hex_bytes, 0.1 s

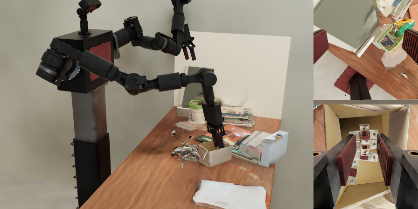R 294 783 1590, 23 97 3, 49 -9 -87, 26. L 206 518 2202, 28 96 -8, 34 -17 -93, 86. Camera 860, 0 34 94, 100 0 0

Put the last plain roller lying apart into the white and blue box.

8138027C2800800800AC0800800800800800800000
